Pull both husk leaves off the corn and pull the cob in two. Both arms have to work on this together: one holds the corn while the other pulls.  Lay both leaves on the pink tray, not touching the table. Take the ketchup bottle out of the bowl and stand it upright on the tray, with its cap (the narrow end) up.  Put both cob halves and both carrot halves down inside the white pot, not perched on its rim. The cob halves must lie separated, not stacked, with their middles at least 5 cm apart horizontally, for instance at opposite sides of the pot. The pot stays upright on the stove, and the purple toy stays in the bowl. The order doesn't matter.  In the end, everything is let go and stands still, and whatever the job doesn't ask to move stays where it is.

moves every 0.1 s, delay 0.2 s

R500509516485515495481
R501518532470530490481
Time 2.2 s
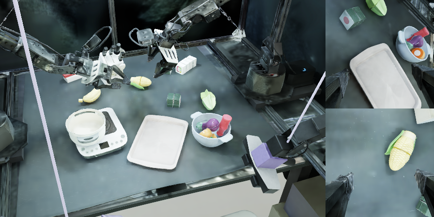C538 R490659504452587511472473592067 L470647467585547524551439439067

R498519545460540490489
R495517545456543493500
R493507526470528498500
R492499510486513501500
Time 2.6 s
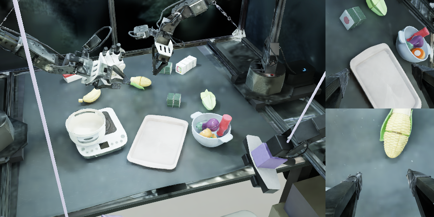C538 R492668516465593490511514598048 L470647467585547524551439439067

R492495496496502502500
R493494496
R494494497
R494494498
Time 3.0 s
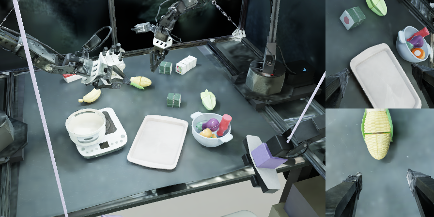C538 R492670519465592484523525594048 L470647467585547524551439439067

R495495498
R497497498
R498498499
R500499500
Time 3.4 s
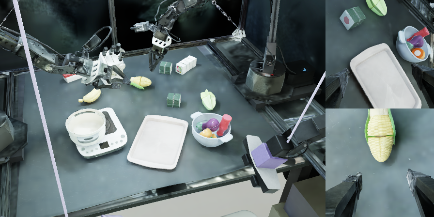C538 R490669518464592483522526594048 L470647467585547524551439439067

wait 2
R495512497501500501500
R490525494502500502500
R489533492
R492536493
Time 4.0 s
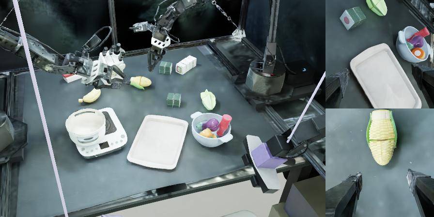C538 R488671518461591484521525594048 L470647467585547524551439439067

R494533495
R495531496
R497519497
R499509499
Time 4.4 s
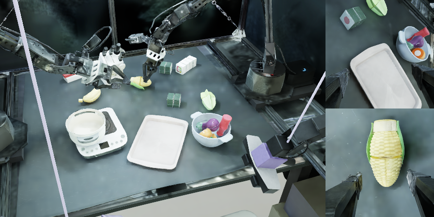C538 R484682516461591485521525595048 L470647467585547524551439439067

R500503500
R500502500
R500502501
hold
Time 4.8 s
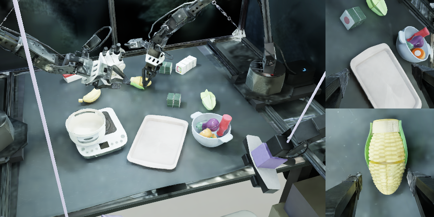C538 R484684515462591485521525595048 L470647467585547524551439439067

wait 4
R501501500501500500460 L500499500500500500489
R500500500501500500460 L500499500500500500489
R501500500501500500466 L500500500500500500494
R502501499500500499467
R501500499500500500468
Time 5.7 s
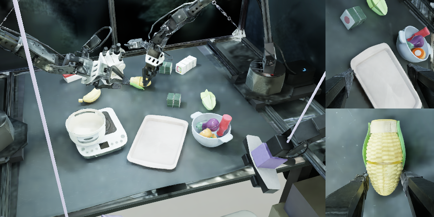C538 R484684516462591485521524595033 L470647467585547524551439439056

R501500499500500500468
R505483498 L495490511503499494500
R510466496500498499490 L489481521505497488500
R510445488502490500490 L484475529507496484500
R507433479504482500490 L483473530507496483500
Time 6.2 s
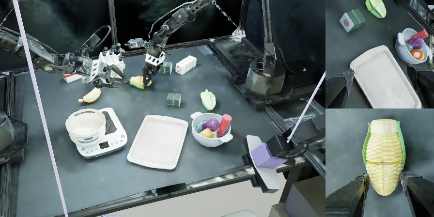C538 R485682515463592485521524595033 L469646469586544525549438438056

R499426474505477500490 L483472528508496483500
R494425473505475500490 L483472528508496484500
R486425478504475500490 L483472527508497484500
R480425481504477500490 L483473527508497485500
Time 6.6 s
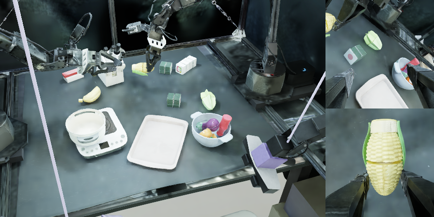C538 R487658507470593481497519598033 L463636481592520534539435434056

R476426482504478500490 L483475528508497486500
R475429483505478499490 L484477527508498486500
R484455488503486499490 L489486517505499491500
R492479495502494500490 L495493507502500496500
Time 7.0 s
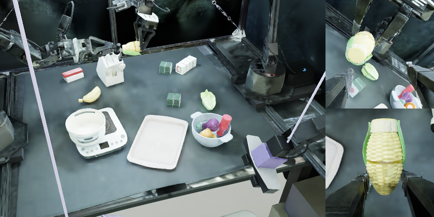C538 R479632501477595478470514594033 L457626491592499539529436429056

R497494500 L500497500
R498497501
R498497501 L501498500
R498497500
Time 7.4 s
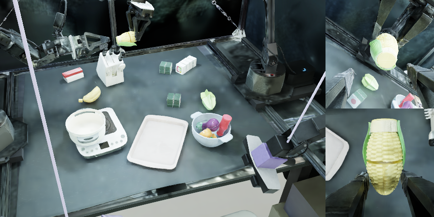C538 R478628499478595479466513593033 L455625493592496539527436428056

R498498500 L501498501
hold
hold
hold
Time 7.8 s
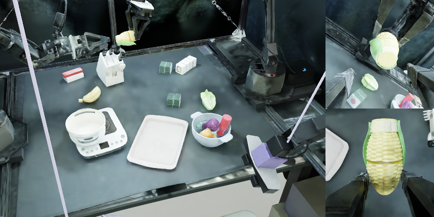C538 R478627499478595479465513593033 L455625493592496539527437428056

hold
L512500502504501498500
L525500503508502497500
L529498504507502498500
L527497505504501499500
L525497507
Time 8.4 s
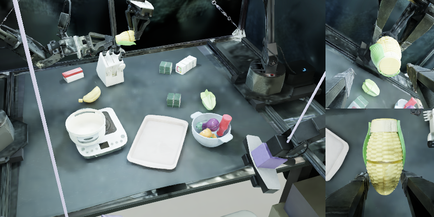C538 R478627499478595479465513593033 L460625495592492538526440424056

L524498507
L517499503
L508499500
L503500499
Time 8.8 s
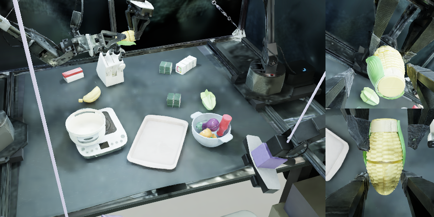C538 R478627499478595478465513593033 L469624498592490538525441423056

hold
L501501497
L501499498
L501500497
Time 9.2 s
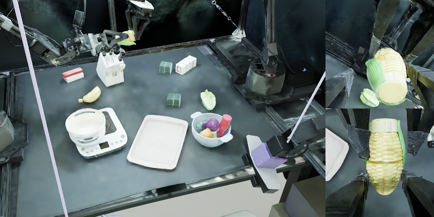C538 R478627499478595478465513593033 L470624498592490538525441423056

L501500497
L500499499
hold
L499498501
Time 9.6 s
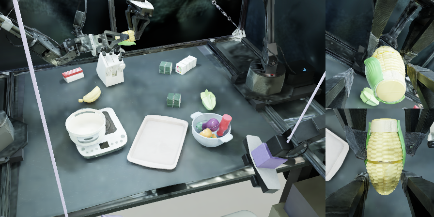C538 R478627499478595478465513593033 L470624498592491537525441423056

hold
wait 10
L500501500500500500460
L500501500500501500460
L500501500500500500460
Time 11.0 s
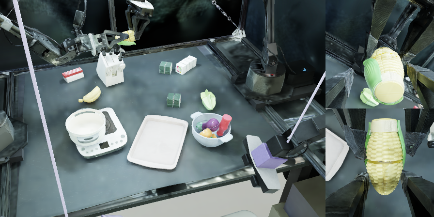C538 R478627499478595479465513593033 L470623497592490537525442423049

L500501500500500500460
L500501501500500500460
L500501501500500500460
R512499504
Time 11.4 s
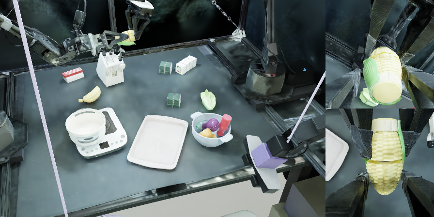C538 R477627499478595478465513593033 L470623497592490537525442423040

R522497508 L500502500
R531494501501493501490
R532491494501487503490
R515489467503474506490
R499489442504463509490
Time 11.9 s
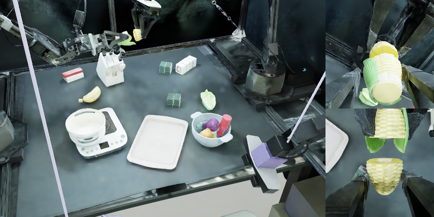C538 R485625500478595478458511590033 L470623497593490536524442422040

R489489425505457511490 L500501500490501497490
R485489422504456511490 L500501501480502493490
R476501433504459511490 L500501500474503491490
R468513441504461512490 L500501500473503490490
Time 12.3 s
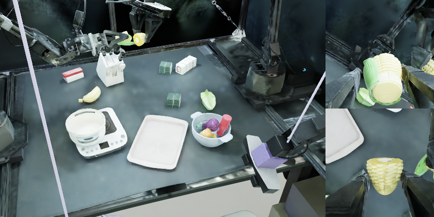C538 R482621479478594473419498558032 L470623497593490536520432429040

R458528454504465512490 L500501500473503490490
R453538462503468513490 L500501499474504491490
R449544468503470514490 L500501499474504491490
R449544468502471515490 L500501499474503491490
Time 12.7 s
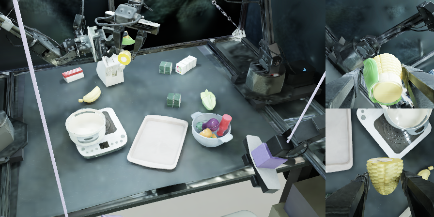C538 R468629462478592468403481514032 L470624497593490536507410457040

R449543466502471516490 L501501499474503491490
R450543465503471518490 L501501498473503490490
R469526476501483512490 L501501498483502494490
R488508486499493505490 L502502497493502498490
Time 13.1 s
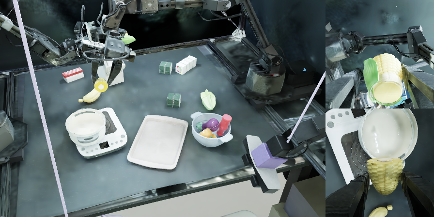C538 R449646452472589464411462476032 L470624498593490537494401489040

R498497493 L501502497
R500495495 L501501498
R501497496 L501500498
R501497497 L501500498
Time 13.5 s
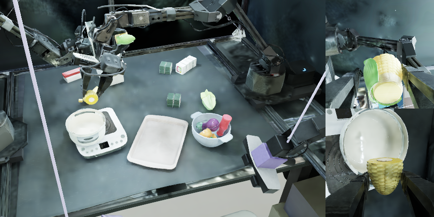C538 R445649449471588462414459470032 L470624498593491536492400495040

R501497497
R501497497 L501501498
R501498498
R501498499
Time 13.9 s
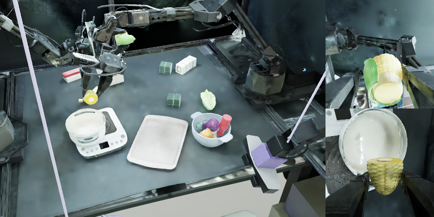C538 R445649448471587461414458471032 L470624498593491536492400496040

hold
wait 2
R496515493515497509490
R491532486530494518490
R488544479529493517490
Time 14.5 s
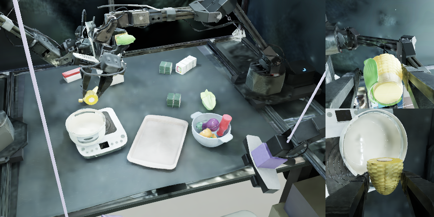C538 R444649449468588466415457468032 L470624497593491536492400496040

R486551478521492512490
R482551493512496505490
R477543503505500503490
R479532506
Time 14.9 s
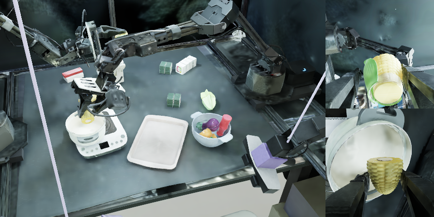C538 R440664440456589486427455449032 L470624497593491536492400496040

R482524507
R488513508
R493507507
R495503506
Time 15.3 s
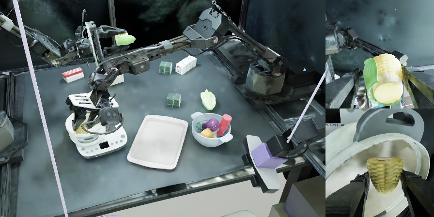C538 R435673440455588487427455449032 L470624497593491536492400496040

R496502506
R497502505
R497502505
R497503505
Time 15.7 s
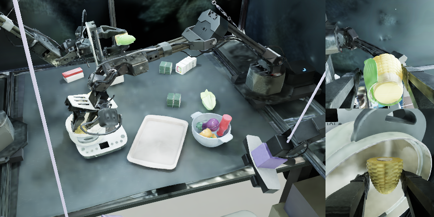C538 R435673440454588487427455449032 L470624497593491536492400496040

R498501504
R499500502
hold
hold
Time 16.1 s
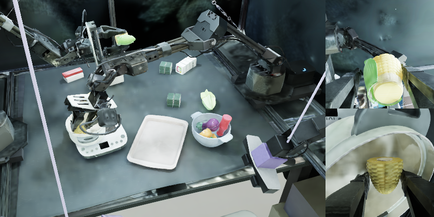C538 R434673442454588488427455449032 L470624497593491536492400496040

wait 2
R501501500500500499514
R500500500500500500509
R500500501500501500507
R500500499
hold
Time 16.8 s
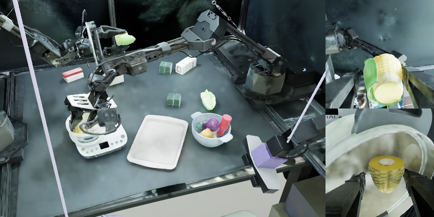C538 R434673442454588488427455449041 L470624497593491536492400496040

hold
R504491501
R510482503
R513469503
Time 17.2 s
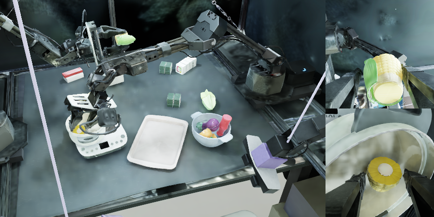C538 R434673442454588488427455449041 L470624497593491536492400496040

R514456503
R517451504498502500500
R520449507496504500500
R532451515488515498500
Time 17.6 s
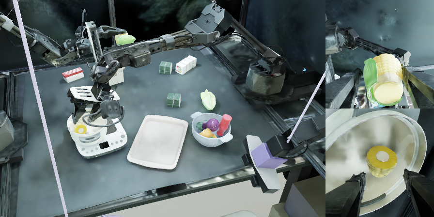C538 R438664444455589489425456450041 L470624497593491536492400496040

R541454525481526496500
R545456533476534496500
R547461538473537496500
R547463540471538498500
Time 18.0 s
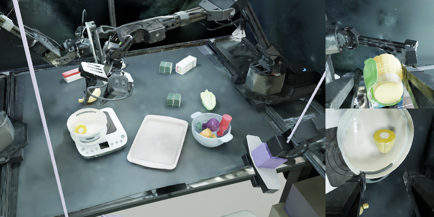C538 R451649451455588484414453482041 L470624497593491536492400496040

R546464540469539499500
R541467544468540499500
R536468549467540499500
R532470553467540501500
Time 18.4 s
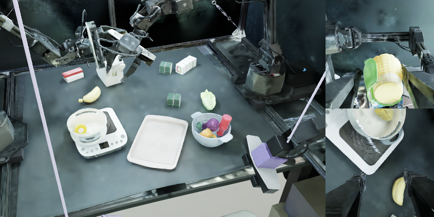C538 R466636465447581475419460543041 L470624497593491536492400496040

R529471555466541502500
R527471553465540504500
R527473554465540504500
R518486535478525503500
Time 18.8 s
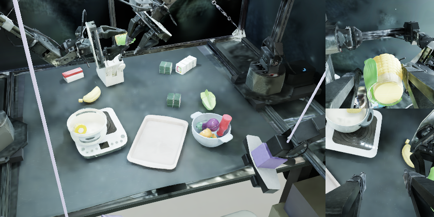C538 R477623484431568474454488588041 L470624497593491536492400496040

R508498515491510501500
R502506500498502499500
R501507498
R501507498
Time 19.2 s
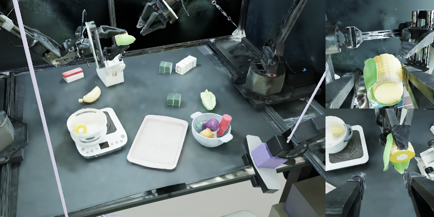C538 R481617493423560478475505597041 L470624497593491536492400496040

R501508497
R500506498
R500504498
R500505499
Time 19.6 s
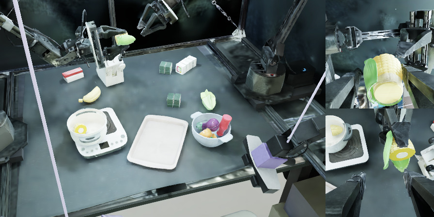C538 R481618493424561478476505597041 L470624497593491536492400496040

R500503500
R499502500
hold
hold
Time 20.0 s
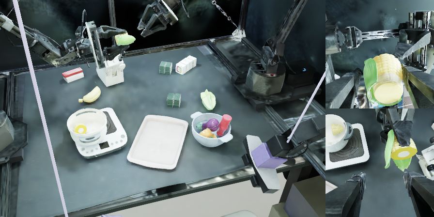C538 R481619493424561478476505597041 L470624497593491536492400496040

hold
hold
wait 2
R497505502496495503482
R494510503492491506482
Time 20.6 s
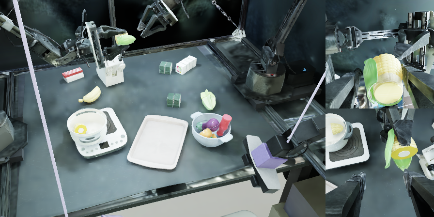C538 R481619493424561478476505597041 L470624497593491536492400496040

R490512506492495504490
R488510504493500502500
R488509498496501501500
R488509497
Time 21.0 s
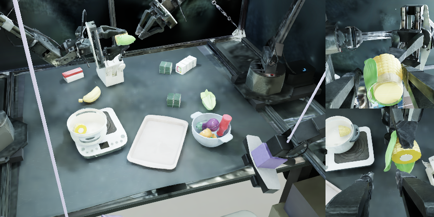C538 R479622493424556468467508594023 L470624497593491536492400496040

R492505498
R497501498
R499498498
R499498499
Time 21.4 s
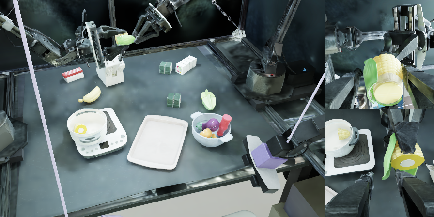C538 R475626492423555467468511594023 L470624497593491536492400496040

R499497500
R499498500
R499498500
R499498500
R499498501
hold
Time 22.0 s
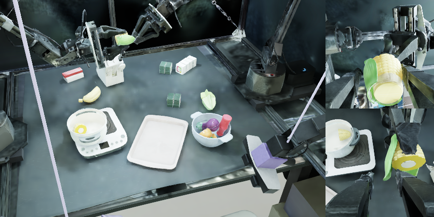C538 R475626492423555467467511594023 L470624497593491536492400496040

hold
hold
hold
R500498500
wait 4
R500499500501500500477
R500499501501500500477
R500499499500500500490
hold
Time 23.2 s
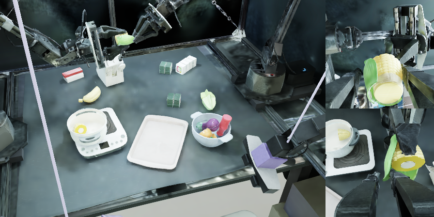C538 R475625492423555467467510594004 L470624497593491536492400496040

hold
hold
R507498492
R514497483
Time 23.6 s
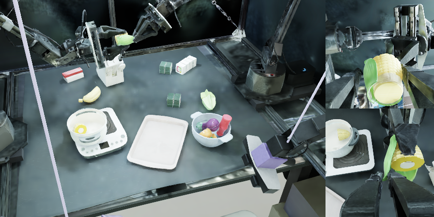C538 R475625492423555467467510594004 L470624497593491536492400496040

R522501472500498499497
R528504466501496497497 L497500504
R532523456504492491497 L494501510500497500490
R532542454507489485497 L495501508
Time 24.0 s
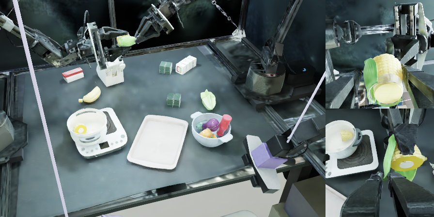C538 R480624485423555467468512594004 L472624495594491534492400495040

R530555456510488481497
R529562458512488479497 L501501497
R529564459514488480497 L502501497
R528560458515488482498 L502500498
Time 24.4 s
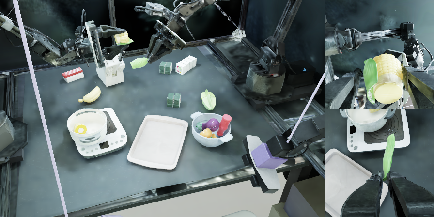C538 R490639468440571463459512590003 L470624498593491537492400496040

R526557458517488485498 L502500497
R525556459518488487498 L502499497
R520555469513491492498
R514553478508494496498
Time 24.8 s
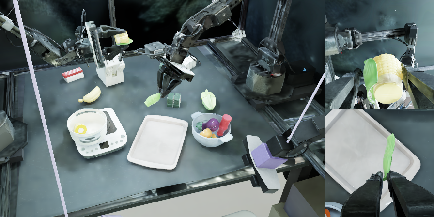C538 R500660453461588471450506586003 L470624498593490536492400495040

R506545490504498499498
R506541498503499499498
R506528503
R505515504
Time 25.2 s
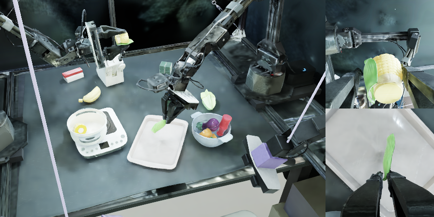C538 R502673446465590475447503585003 L470624497593490536492400495040

R505508504
R506507504
R506507504
R506507504
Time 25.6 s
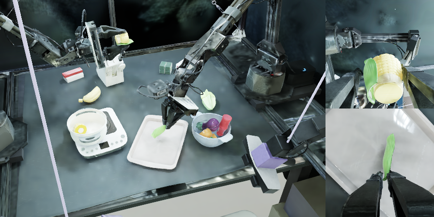C538 R502677446465590475447503585003 L470624497593490536492400495040

R504504503
R502502502
R501502502
hold
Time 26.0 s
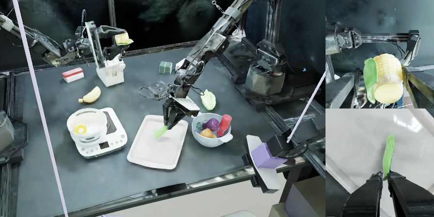C538 R504678447466591476446502584003 L470624497593490536492400495040

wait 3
R500500500500500500528
R500500500500500500528
R500501500500500500519
hold
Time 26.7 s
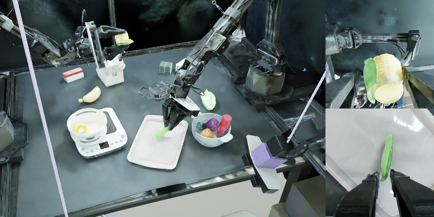C538 R504678447466591476446502584027 L470624497593491536492400495040

hold
hold
hold
R504481508 L500500500510499503490
